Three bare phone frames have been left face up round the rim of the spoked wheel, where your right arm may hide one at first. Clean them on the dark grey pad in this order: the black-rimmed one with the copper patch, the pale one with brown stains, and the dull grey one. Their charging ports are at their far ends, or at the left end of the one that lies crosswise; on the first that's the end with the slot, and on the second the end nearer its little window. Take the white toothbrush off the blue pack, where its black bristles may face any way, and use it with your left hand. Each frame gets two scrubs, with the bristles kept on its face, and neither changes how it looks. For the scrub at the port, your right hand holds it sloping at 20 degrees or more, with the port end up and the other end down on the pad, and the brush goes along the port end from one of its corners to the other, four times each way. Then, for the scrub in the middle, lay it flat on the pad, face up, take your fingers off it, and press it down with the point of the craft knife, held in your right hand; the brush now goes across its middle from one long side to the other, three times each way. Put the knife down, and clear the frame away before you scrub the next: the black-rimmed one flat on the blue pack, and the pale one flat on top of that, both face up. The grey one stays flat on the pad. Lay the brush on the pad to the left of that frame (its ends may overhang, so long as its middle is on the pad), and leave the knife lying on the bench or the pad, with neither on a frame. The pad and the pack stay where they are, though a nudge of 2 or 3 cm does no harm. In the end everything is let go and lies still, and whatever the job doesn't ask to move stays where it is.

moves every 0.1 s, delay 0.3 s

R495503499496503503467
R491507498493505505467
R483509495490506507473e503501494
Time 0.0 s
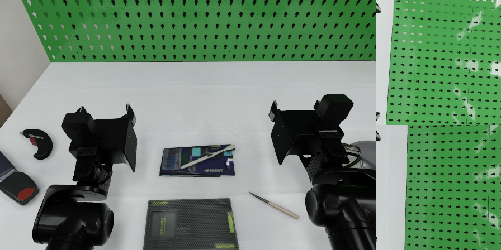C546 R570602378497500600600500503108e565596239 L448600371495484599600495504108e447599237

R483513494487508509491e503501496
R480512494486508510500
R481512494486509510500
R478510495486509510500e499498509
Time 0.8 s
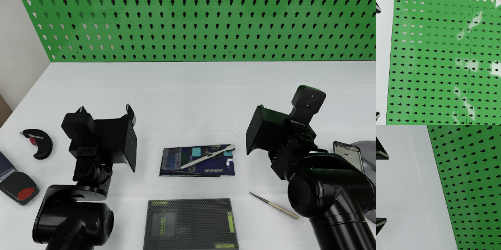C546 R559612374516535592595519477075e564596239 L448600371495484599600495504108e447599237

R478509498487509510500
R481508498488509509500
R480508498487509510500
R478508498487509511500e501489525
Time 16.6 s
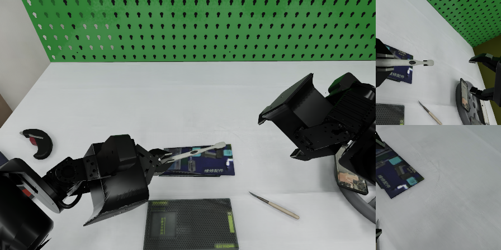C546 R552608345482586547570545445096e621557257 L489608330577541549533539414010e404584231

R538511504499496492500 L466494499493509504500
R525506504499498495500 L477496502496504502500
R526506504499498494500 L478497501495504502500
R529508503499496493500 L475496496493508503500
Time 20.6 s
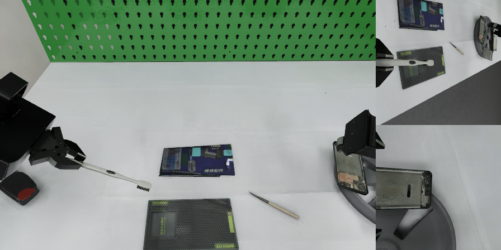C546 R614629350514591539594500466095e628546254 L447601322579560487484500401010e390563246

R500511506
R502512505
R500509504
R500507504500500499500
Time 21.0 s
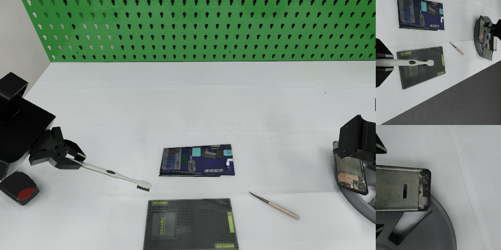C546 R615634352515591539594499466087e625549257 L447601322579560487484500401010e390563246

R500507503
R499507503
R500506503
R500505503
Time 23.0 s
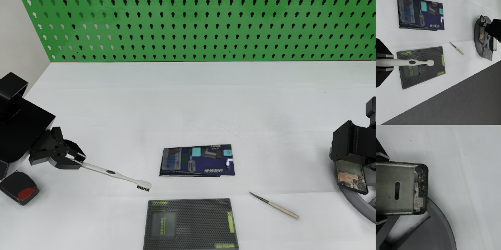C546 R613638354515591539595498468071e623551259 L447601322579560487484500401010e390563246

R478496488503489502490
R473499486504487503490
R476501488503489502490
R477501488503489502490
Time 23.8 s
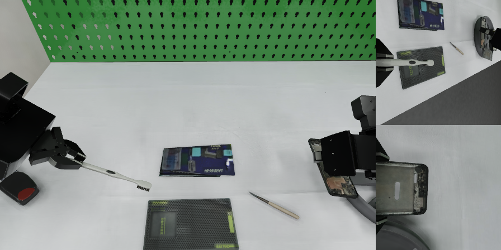C546 R591630347492586550600508502072e629546251 L447601323579560487484500401010e390563246

R475501488503489502490
R475500489503489502490
R471499488504487503490
R475500489503489502490e500506495
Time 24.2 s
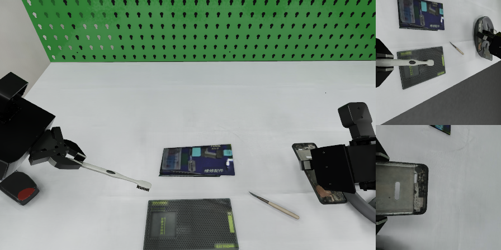C546 R580630342480583552597511520072e630546249 L447601323579560487484500401010e390562246

R475501489503489502490e499507495
R469501487504486503490
R472502487503489503490
R473500489503489503490
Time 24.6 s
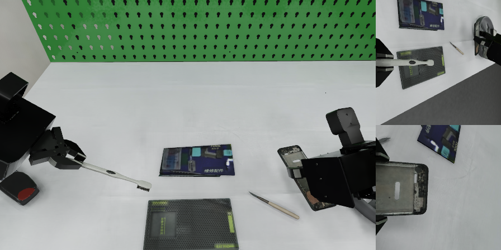C546 R570629339469579552592512536072e630547248 L447601322579560487484500401010e389562246

R468499488504486503490
R472500489503489503490
R472499489504489503490
R468499488505486503490
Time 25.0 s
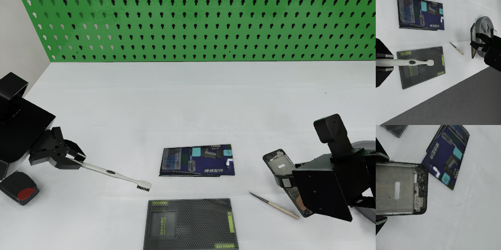C546 R559629334457575550584513553072e629549248 L447601322579560487484500401010e389562246

R472500489503488503490
R471499490503489503490 Le498495503
R467498489504487503490 Le498495503
R471497490503488503490
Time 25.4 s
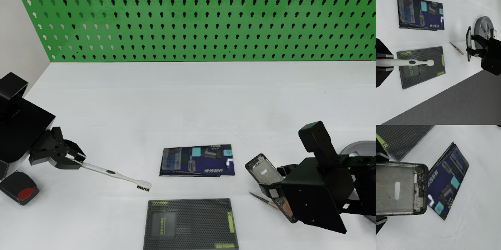C546 R548629330446571545573513567072e628551249 L447601322579560487484500401010e389562246

R471496491504488504490
R468496490505486504490
R473499491504489503490
R472498492504489503490
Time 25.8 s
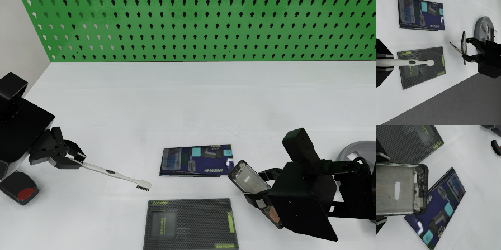C546 R537629325436567538560512579072e626554251 L446601323579560487484500401010e389561246

R468497490505487503490
R472497491504489503490e490513505
R471497492504488503490e488514505
R468500489504486503490
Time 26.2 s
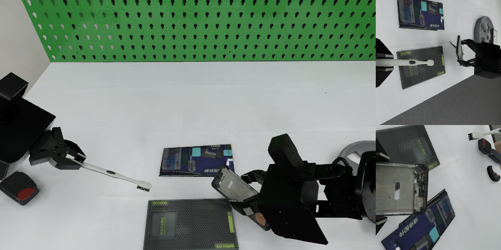C546 R526628321428562530545509589072e623557253 L447601322579560487484500401010e389561246

R472500488503489503490
R472503490503490503490 L511495502500501503500
R470508491504487503490 L522490503500501507500
R472511491503489503490 L533485503501502509500
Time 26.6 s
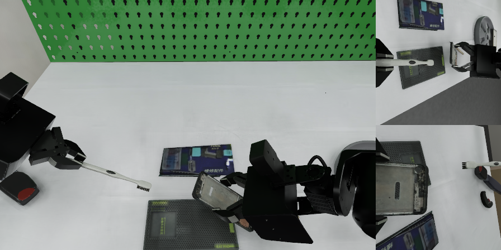C546 R515628317421558520528505596072e618562256 L447601322579560487484500401010e389560247

R478510494503492503490 L536485502501502509500
R485508495502494502490 L534486502500501508500
R491508496500497501490 L530491502500501507500
R496505498 L526496502501502506500
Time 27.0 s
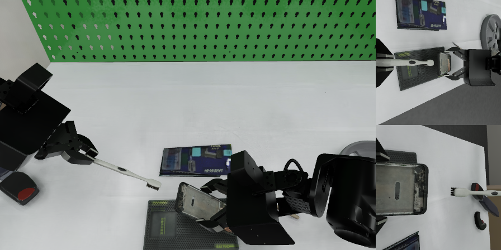C546 R505631313417555510513502599072e613566259 L455598324572568486484498401010e390559250

R499505499 L523499501501502505500
R499504499 L519499501500501505500
R499503499 L512499501500500503500
R499502499 L510500500501501502500
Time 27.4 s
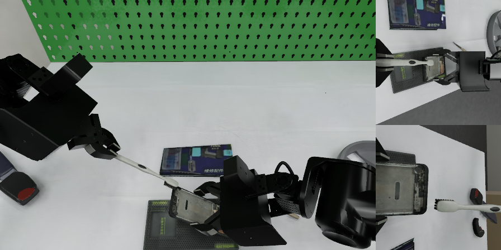C546 R502633313416554508510501600072e610568260 L465596325565575486483496401010e393560255

R499502499 L508502500500501502500
R499503498 L510502500500501502500
R499503498 L509501500
R499503498 L509501500500500502500
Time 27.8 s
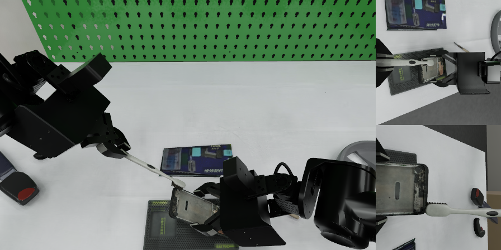C546 R502634313416554508510501600072e609569260 L469596325561578486483495402010e395560258

R500504498 L508502500
R500504498 L507501500500501502500
R500503498 L503500500
R500503498 L502499500
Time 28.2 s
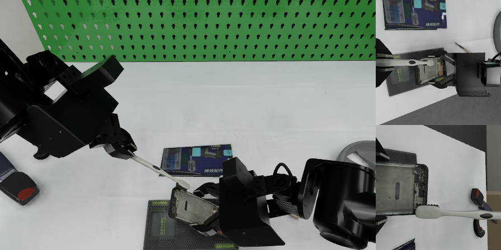C546 R502635313416554508509501600072e609569260 L472597325559579486484494402010e397561260

R500503498
R500503498
R501502498
R501502498
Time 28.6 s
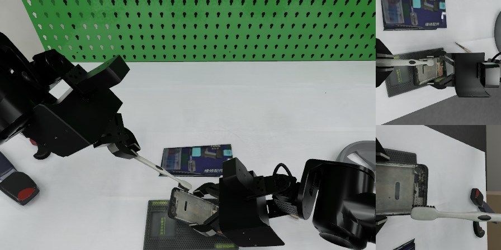C546 R502635313416553508509501600072e609569260 L474597326558580485483494402010e398561261

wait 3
L496505501500500498500
L492510502499499497500
L492509502
L493508502499499498500
L494507502
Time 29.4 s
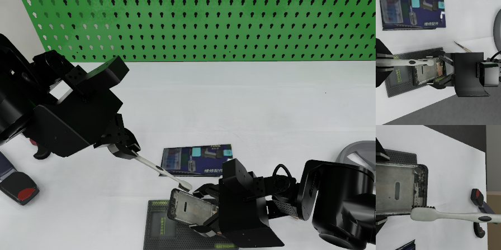C546 R502635312416553507509501600072e609569260 L473598326559579485482494402010e398561261

L493509502500499498500
L496505501
L496505500
L496506501
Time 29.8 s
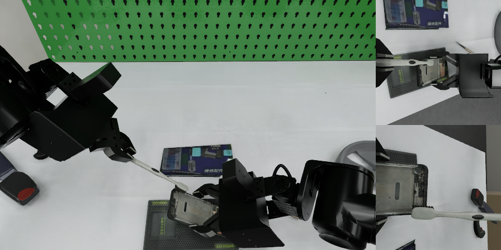C546 R502635312416553507509501600072e609569260 L471601327561578484483494402010e397562259

L496505501
L497504500
L497504500
L497504500
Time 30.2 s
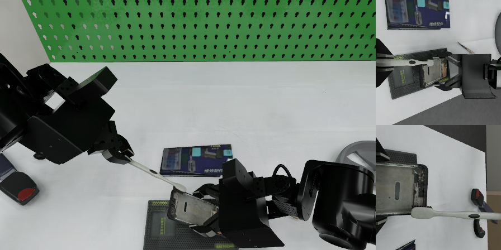C546 R502635312416553507509501600072e609569260 L469603327562577485483494402010e397563259

L498504501
L499502500
hold
hold
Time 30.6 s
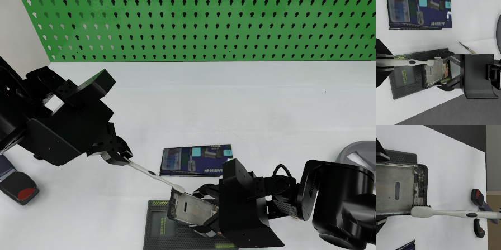C546 R502635312416553507509501600072e609570260 L468605327562577485483494402010e397563258

hold
hold
hold
hold
hold
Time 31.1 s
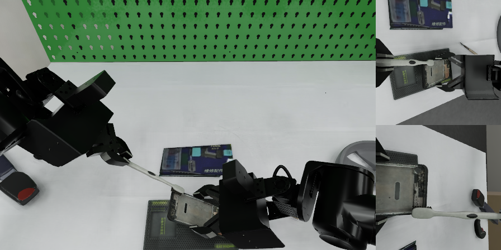C546 R502636312416554507509501600072e609570260 L468605327562577485483494402010e397563258

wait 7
L499501500
L498503501
L498503501
L499502500
hold
hold
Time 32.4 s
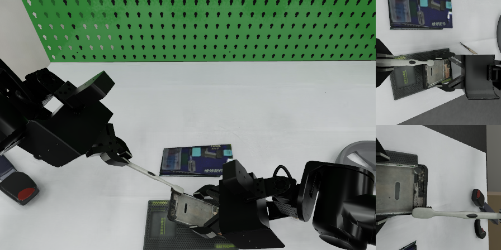C546 R502636312416554507509501600072e609570260 L468605327562577485483494402010e397563258

hold
hold
L499502500
L499503500
L499502500
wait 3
L499502492
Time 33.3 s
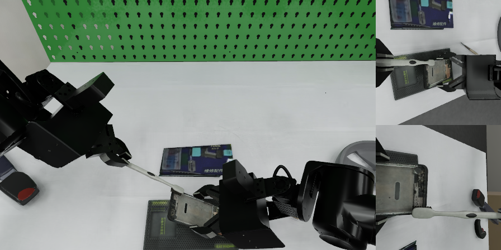C546 R502636312416554507509501600072e609570260 L468606327562577485483494402010e396563257

L498503484
R500500501 L497502472
R500501500 L496501465
L497500473
L498500479
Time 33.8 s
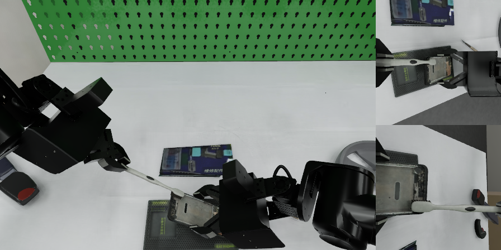C546 R502636312416554507509501600072e609570260 L467607323562577485484495401010e394562255

L499499480500501501500
L500498495
L502498511
L504498528
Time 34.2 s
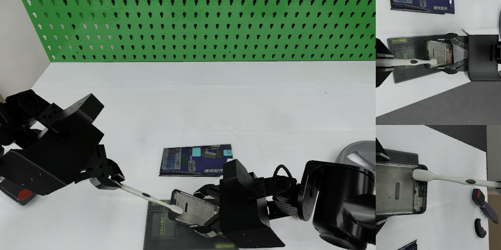C546 R502636312416554507510501600072e609569260 L466607313562577485484494402010e390560249

L504498536
L504498529
L503498523500500500500
L503498520500500501500
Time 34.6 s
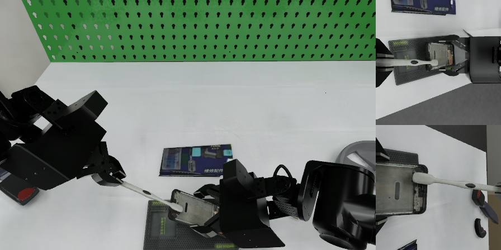C546 R502636312416554508510501600072e609570260 L466607318561578484483494402010e392561251

L501498506
L500498489
L498499473
L497499464
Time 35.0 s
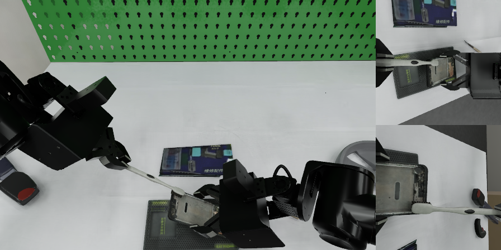C546 R502636312416554507509501600072e609570260 L467607326560578485483494402010e396563257

L497500471500501501500
L498500478
L499498480
L500498495
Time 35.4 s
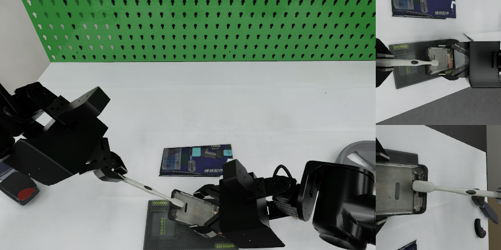C546 R502636312416554507509501600072e609570260 L467607317560579485483494402010e391561251

L502499511500500501500
L504498528
L504497536
L504497529
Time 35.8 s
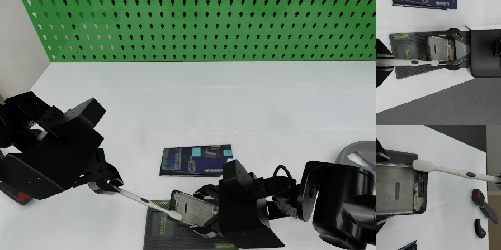C546 R502636312416554507509501600072e609570260 L466607312559579485483494402010e389560248

L503498522
L502499520500501501500
L501499506
L500498490
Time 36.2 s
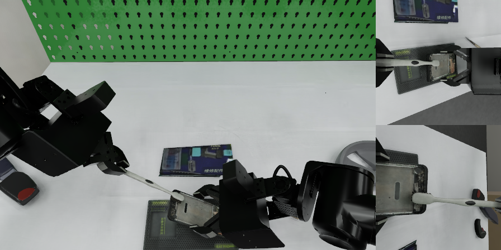C546 R502636312416554507509501600072e609570260 L467607323559580485483494402010e395562255

L498499473
L497499464
L498499471
L498499478500500501500
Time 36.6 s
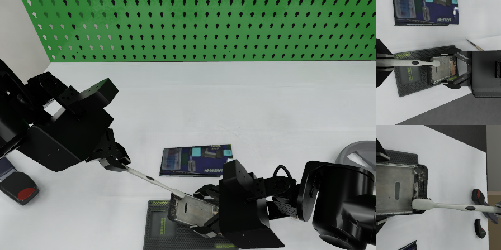C546 R502636312416554507509501600072e609570260 L467607323558580485483494402010e395562256

L499499480
L501498494
L502499511
L503498528501500501500
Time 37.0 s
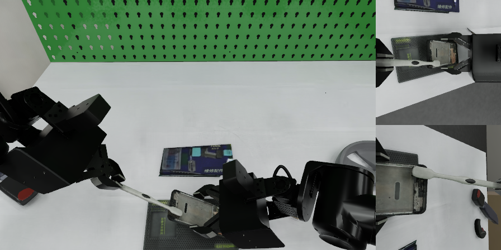C546 R502636312416554507509501600072e609570260 L466607313557581485484494402010e390560250

L504498536
L504497529
L503497522
L502498520
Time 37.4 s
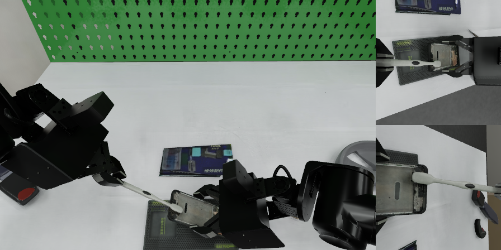C546 R502636312416554507509501600072e609570260 L466608318556581485483493402010e392561252

L501499506
L500499489500501501500
L498499472
L498499465
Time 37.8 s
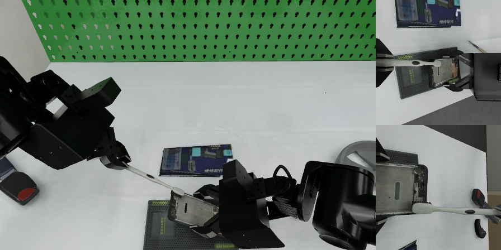C546 R502636312416554507509501600072e609570260 L467607326556581486484494402010e396562257

L498499472
L498499478
L499498480
L500499495
